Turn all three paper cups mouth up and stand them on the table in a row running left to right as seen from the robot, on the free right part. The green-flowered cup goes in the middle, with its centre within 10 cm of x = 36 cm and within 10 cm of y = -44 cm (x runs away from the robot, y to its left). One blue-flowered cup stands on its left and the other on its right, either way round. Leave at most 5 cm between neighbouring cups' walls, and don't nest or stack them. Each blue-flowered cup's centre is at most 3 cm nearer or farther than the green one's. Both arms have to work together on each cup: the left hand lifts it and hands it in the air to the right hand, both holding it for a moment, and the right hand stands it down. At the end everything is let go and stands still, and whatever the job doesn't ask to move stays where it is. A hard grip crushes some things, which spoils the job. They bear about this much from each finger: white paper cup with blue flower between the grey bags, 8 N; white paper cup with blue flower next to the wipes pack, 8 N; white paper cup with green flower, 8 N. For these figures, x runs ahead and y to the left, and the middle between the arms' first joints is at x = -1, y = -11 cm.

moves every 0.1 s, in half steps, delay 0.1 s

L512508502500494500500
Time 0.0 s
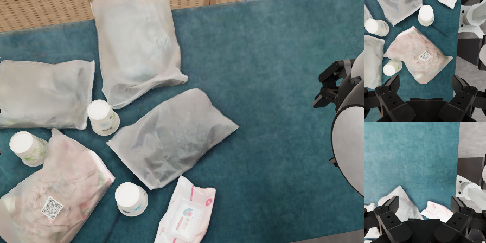C567 R555619296498600502512502401085e572535178 L430619278500600500516500401085e448535160

L526518504500488500500
L555542510500476500500
L573560514500466500500
L581574516500462500500
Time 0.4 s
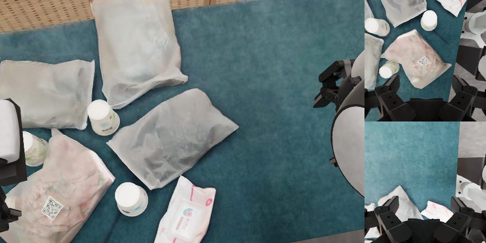C567 R555619296498600502512502401085e572535178 L437624279500600500529500404085e449535162

L579576515500458500500
L573580514500458500500
L571584514500458500500
L563588513502458500500
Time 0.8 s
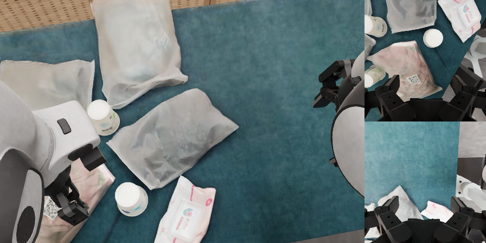C567 R555619296498600502512502401085e572535178 L453640281500600499557499418085e451531171

L559590512502458500500
L549586511500460500500
L539582512500462500500
L527566510500472500500
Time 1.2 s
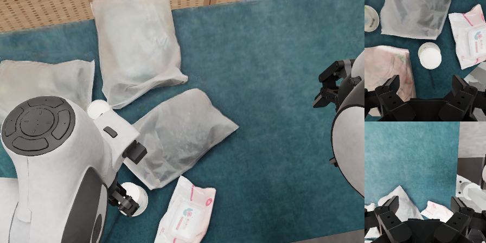C567 R555619296498600502512502401085e572535178 L465659282500600499580500440085e453528187

L521554507502482500500
L511534506502490500500
L505522505
L502510502
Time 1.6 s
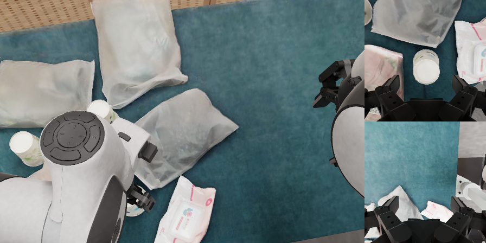C567 R555619296498600502512502401085e572535178 L469669283500600500586500449085e453528199

hold
hold
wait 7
L500514500
L500526500
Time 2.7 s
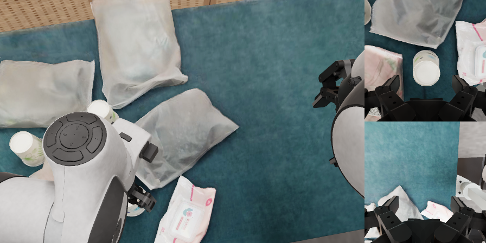C567 R555619296498600502512502401085e572535178 L469670284500600500586500450085e453528201

L500524500
L498518500
L500514500
L500518498
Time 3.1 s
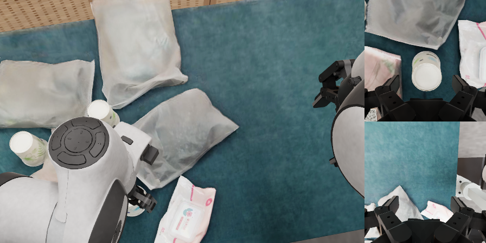C567 R555619296498600502512502401085e572535178 L469674284500600500586500450085e451528207

L500518500
L498514500
L500508498
L500510498500500500470
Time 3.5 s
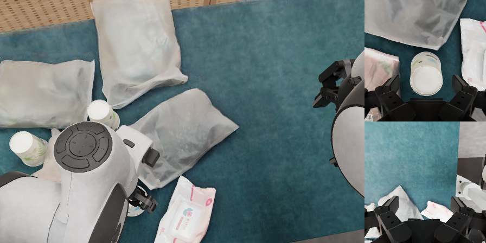C567 R555619296498600502512502401085e572535178 L469677284500600500586500450085e450529211

L498510500500500500470
L498512500500500500474
L498506500500500500483
L500500500500500500492
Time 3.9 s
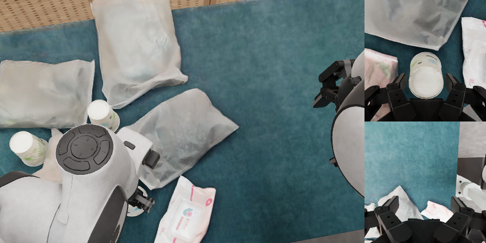C567 R555619296498600502512502401085e572535178 L469679284501600500586500450059e450529213

hold
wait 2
R495504503499500504500 L500502498
R489508507499500508500 L500508498
R478516513497500518500 L500510498
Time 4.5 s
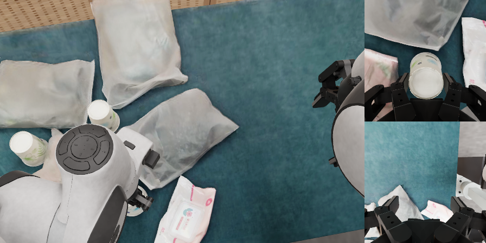C567 R555619297496600501511502401085e572535179 L469680284501600500586500450055e449529214

R469524518496498526500 L498510500
R465526521496498530500 L498510500
R465526521496498530500 L498512500
R463522519496498528500 L498512500
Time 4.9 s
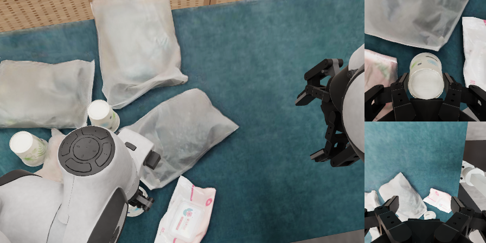C567 R548624300478598499512501401085e575533185 L469681284500600500586500450055e449529215

R465520519496500530500 L498512500
R465520519496500530500 L498510500
R465520519496498530500 L498510500
R463520517496498528500 L498494498
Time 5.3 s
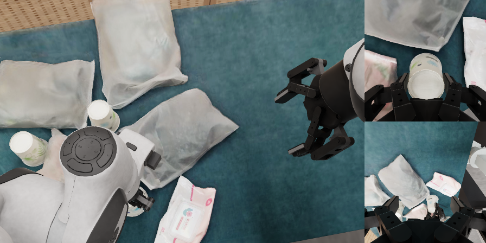C567 R541628303458591495512500401085e577530194 L469681284500600500586500450055e449529215

R463518517496500530500 L498480498
R467516516496500530500 L498452500497498492500
R467516516498498530500 L500432500496496485500
R466514515496498530500 L504434501494492469500
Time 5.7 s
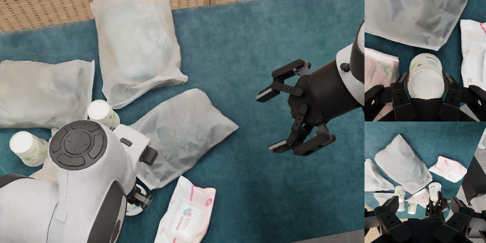C567 R534632306440580492513500401085e578528203 L469675284504600499587496451055e450528210

R466514513496500530500 L506446503491488460500
R468512514496500530500 L505454507492486454500
R468512512496498530500 L507450511492486454500
R468512510496498528500 L510448514492486454500
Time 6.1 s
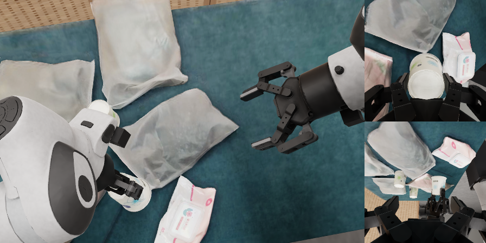C567 R527634308424565490513500401085e576528214 L470664285532595496587469461055e450527200

R468512512496500528500 L508452515492488456500
R468508510498500530500 L507456521494488457500
R470508510498498530500 L511460524492486456500
R473510508496498530500 L512464528492486456500
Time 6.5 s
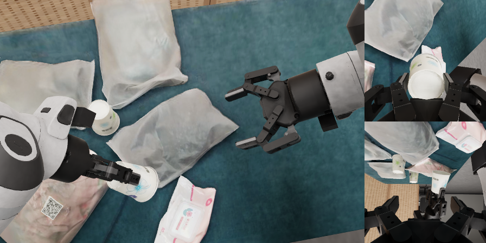C567 R520636309413547488514500401085e572528226 L472654289561579496576441472055e446527202

R469508508496500530500 L512464530492486456500
R469506506496500528500 L512466532494486457500
R471506506496500528500 L514468532494486457500
R473504504496498530500 L518472533492486456500
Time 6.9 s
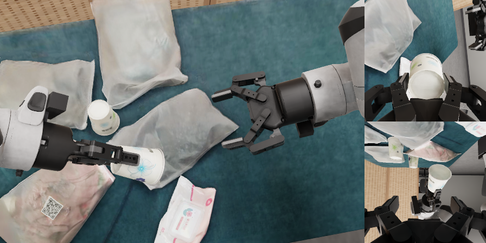C567 R513638310405527486515499401085e565531239 L474646295583556500555418484055e441528211

R473506504496500530500 L520474533492486456500
R473504502496500526500 L520478533494486457500
R475500503499500524500 L520480533494486457500
R477500503497498518500 L522484527494486459500
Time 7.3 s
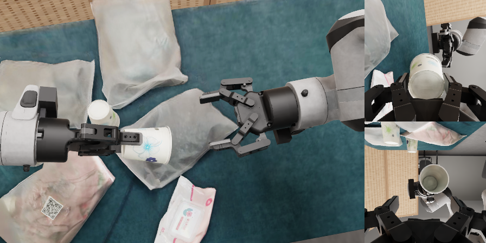C567 R508638309401507485515500401085e560536251 L479641301596527507528404494055e436532222

R477504503499500510500 L521488523495486463500
R480502501 L520492515496490471500
R484498500 L517494510497492477500
R494500499 L515496510498496488500
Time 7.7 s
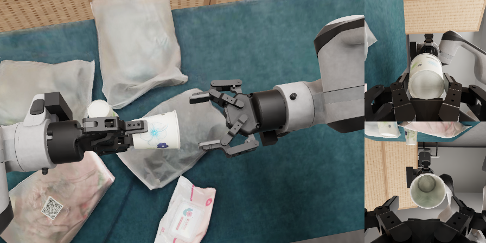C567 R503638310401500484516500401085e557539255 L483639305599503514503400500055e433536232

L515498506
L509496505
L504498503
hold
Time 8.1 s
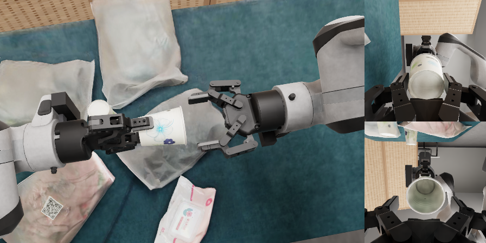C567 R503638309401500484516500401085e557539255 L486638307599500515500400501055e433537234

hold
hold
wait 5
R484500498
R469498494
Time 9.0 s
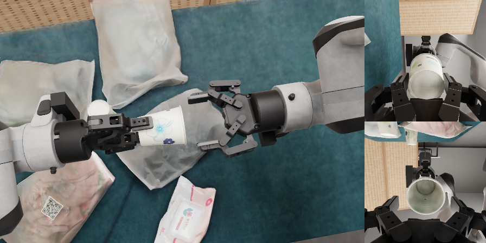C567 R502638309401500485515500401085e557539255 L486638307599500516500400501055e433537234

R475500494
R480500495
R486500500
R478500497
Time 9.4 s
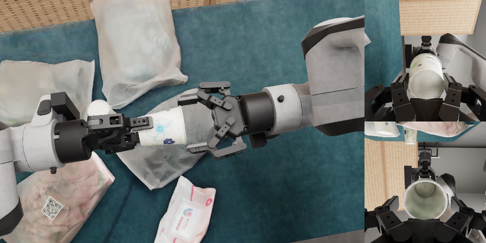C567 R497638308401500485515500401085e556538253 L486638307599500516500400501055e433537234

R478500497
R486498498
R494498499
R492500499
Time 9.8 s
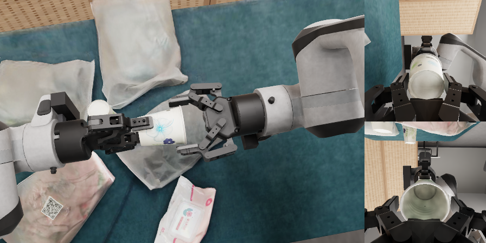C567 R494638308401500485515500401085e555538253 L486638307599500516500400501055e433537234

R488502498
R486502498
R492500499500500500484
R500500500500500500484 L502500500
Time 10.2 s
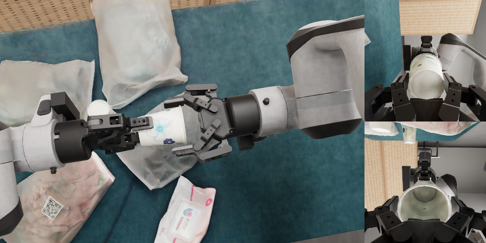C567 R491638307401500484516500401083e555538252 L486638307599500516500400501055e433537234

R502500500500500500487
hold
hold
hold
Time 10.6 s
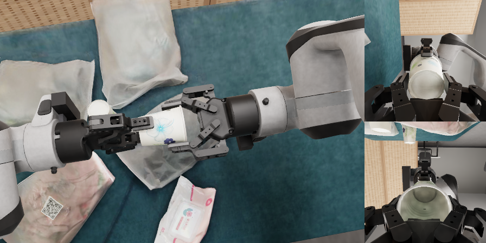C567 R491638307401500485515500401069e555538252 L486638307599500516500400501055e433537234

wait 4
L502500500500500500530
L502500500500500500530
R518500503 L484500500500500500526
R534500505 L466502497500498500518
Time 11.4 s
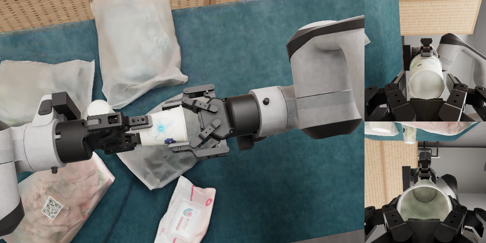C567 R492638307401500485515500401069e555537252 L486638307599500516500400501071e433537233

R565504509503500482500 L440506496498500516510
R582508508505500464500 L430508494495502532500
R598504508507500452500 L423506501494502544500
R603504502507500452500 L423508501492500543500
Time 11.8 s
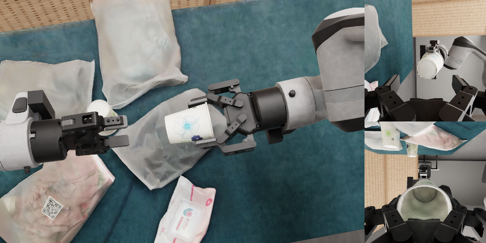C567 R506640310403518485515500401069e561534247 L474640306597516516516401503085e432534228

R613522502507500452500 L415522502492500543500
R615524500506500454500 L411522503492502545500
R617524501506500454500 L406522509492502545500
R617524501507500452500 L408522509492502545500
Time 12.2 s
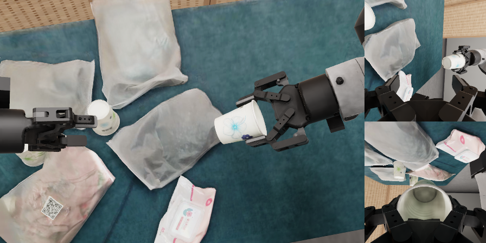C567 R531644311415551487515500401069e570529233 L455644308586548515548412508085e434531219

R615528500507498452500 L408530507492502545500
R613532500506500454500 L408532509492500545500
R613538498506500454500 L410532509492500545500
R613542498507500452500 L412534510492502545500
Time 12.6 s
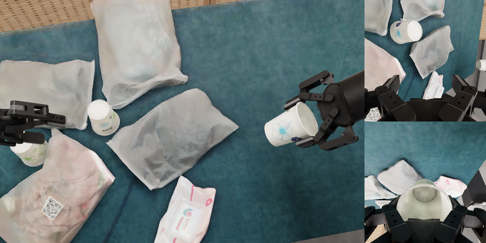C567 R556650311438578490516500401069e574528225 L435649310565575511574434512085e435530217

R603544499507500452500 L420536511492502545500
R597546500507500452500 L424540511492500545500
R587554498507500450500 L432544509492500545500
R583558500509500451500 L438544507489500547500
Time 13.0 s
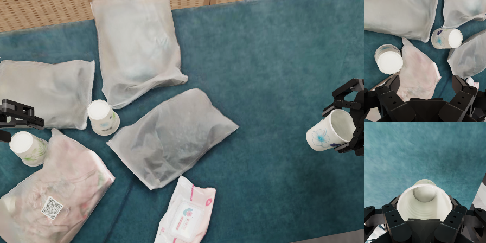C567 R579659311468595495516500401069e575528224 L419657312537593507591462515085e435531219

R564558501508500455500 L453542505490500543500
R553556499506502458500 L463540505492500539500
R534554501503502476500 L473534502495500532500
R524556501501500492500 L480530501496500526500
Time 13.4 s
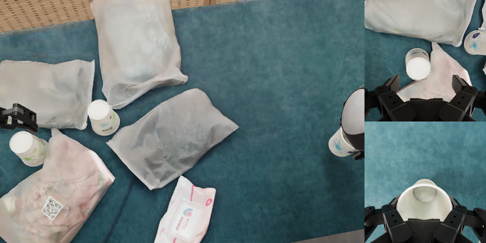C567 R592671311498600499516500401069e573529230 L410664313508600502598491516085e435532223

R516540504 L488524500496500512500
R507524507 L492524499
R497506506 L492514501
R495502503 L496506501
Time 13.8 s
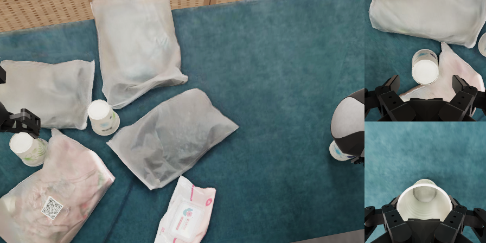C567 R595678311500600499516499401069e571531238 L408669313501600500599499516085e435533226

hold
hold
hold
hold
hold
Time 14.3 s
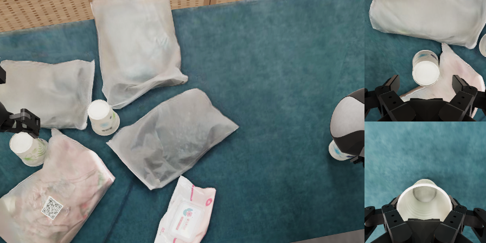C567 R595678311500600500516500401069e571531238 L408669313501600500599499516085e434533227

hold
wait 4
R500510498 L500514500
R500520498 L500526500
R500516500 L500522502
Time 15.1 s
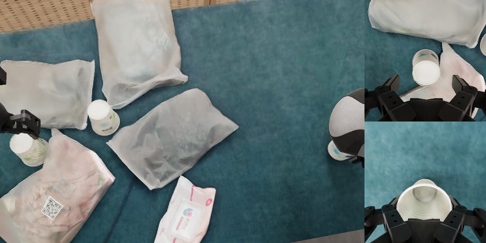C567 R595680311500600500516500401069e571531239 L407671313501600499599499516085e434534228

R500510500 L500518502
R500502500 L502512500
R500506498 L502518500
R500506500 L502518500
